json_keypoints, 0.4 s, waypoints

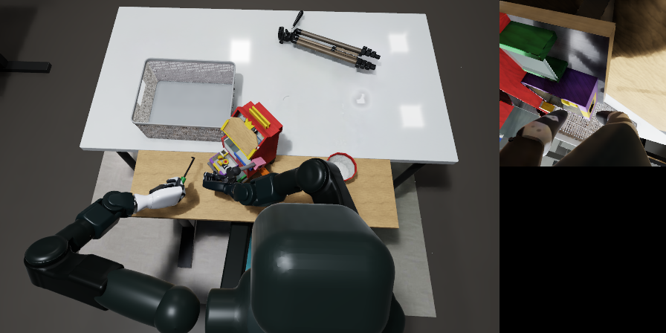R 454 188 84, 78 22 -59, -51 76 -39, 30, tips -29 56 215, -22 102 208, -28 67 143, -46 80 131, -69 90 130. L 387 316 94, 67 -27 -69, -33 -94 5, 17, tips 8 75 217, 2 113 213, 16 73 152, 34 84 140, 58 94 142. Camera 22 49 1137, 39 3 -92, 3 -100 -1
{"right": {"points": [360.2, 162.4, 154.7, 466.3, 169.4, 93.9, 440.9, 207.5, 74.3], "thumb": [-29.3, 55.6, 214.6], "index": [-22.0, 101.6, 207.8], "middle": [-27.9, 66.7, 143.1], "ring": [-45.7, 79.9, 130.7], "little": [-69.2, 89.8, 130.0]}, "left": {"points": [307.4, 348.8, 177.5, 381.3, 299.0, 95.1, 393.6, 333.7, 93.3], "thumb": [8.3, 74.5, 217.5], "index": [2.3, 112.9, 213.3], "middle": [15.7, 73.0, 152.5], "ring": [34.1, 84.2, 140.4], "little": [58.2, 94.3, 142.3]}}

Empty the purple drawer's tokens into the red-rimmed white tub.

{"right": {"points": [351.3, 171.4, 139.2, 456.7, 179.3, 77.2, 431.1, 217.1, 58.3], "thumb": [-29.5, 56.4, 214.4], "index": [-22.0, 101.1, 207.6]}, "left": {"points": [323.5, 356.4, 195.0, 402.0, 319.5, 111.5, 403.7, 338.9, 106.9], "thumb": [8.1, 74.1, 217.6], "index": [2.3, 113.1, 213.3], "little": [58.1, 94.3, 142.2]}}
